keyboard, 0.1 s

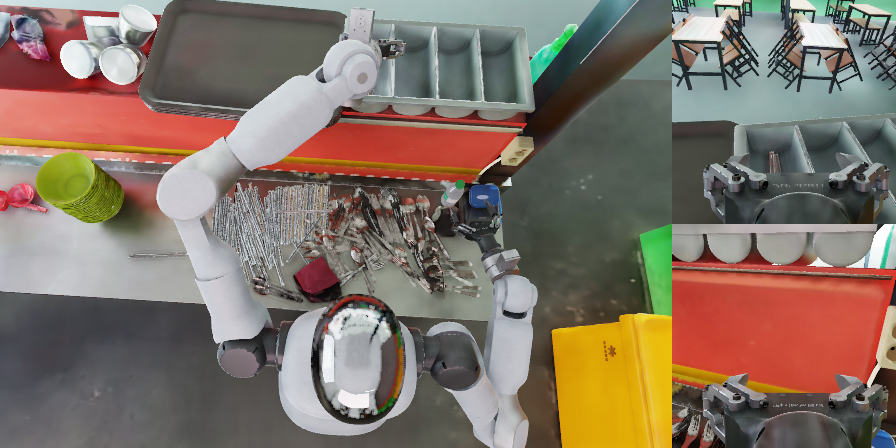R 397 1035 390, -21 25 95, 97 -3 23, 102. L 103 715 684, 25 56 79, 97 -8 -25, 101. Camera 1315, 1 95 30, 100 -1 0

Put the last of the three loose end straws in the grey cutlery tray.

esc
